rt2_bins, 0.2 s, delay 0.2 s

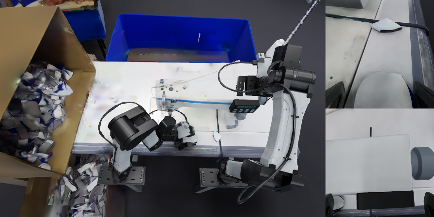R 274 -279 321, 50 -2 -86, -3 -100 1, 98. L 189 -93 18, 15 -88 -46, -99 -17 1, 78. Camera -124 38 889, 47 1 -88, 3 -100 0

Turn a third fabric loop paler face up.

0 128 128 128 128 128 128 0 127 129 127 132 131 130 52
